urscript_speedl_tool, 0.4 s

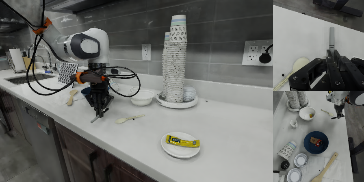R -176 291 566, -7 98 -20, -94 0 35, 11. Camera 337, -2 32 95, 100 5 0

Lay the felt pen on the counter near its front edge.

speedl(in_tool([-0.001, -0.007, 0.036, 0.00, 0.00, 0.00]), a=5)
rq_move(255)
